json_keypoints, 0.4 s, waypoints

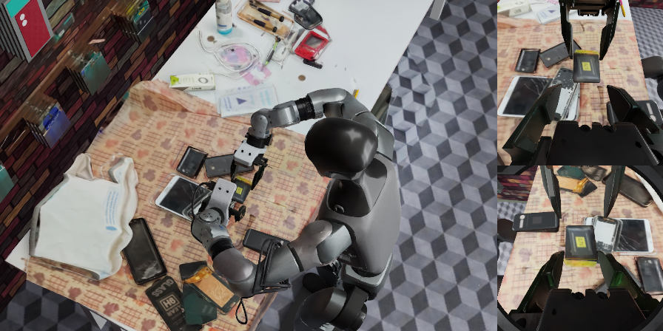R 287 -16 84, -3 70 -71, 100 4 -1, 50. L 285 57 92, 4 -76 -64, -100 -6 1, 70. Camera -142 765 1684, 24 -45 -86, -88 -47 0
{"right": {"points": [290.8, -100.2, 169.6, 251.5, -17.3, 84.6, 321.9, -14.7, 83.8]}, "left": {"points": [280.0, 148.4, 169.3, 239.7, 54.3, 92.2, 329.8, 59.3, 91.7]}}

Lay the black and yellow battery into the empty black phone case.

{"right": {"points": [290.9, -100.3, 169.5, 258.1, -17.2, 84.5, 315.5, -15.1, 83.8]}, "left": {"points": [277.8, 123.8, 155.5, 237.5, 29.5, 78.5, 328.0, 35.7, 77.0]}}
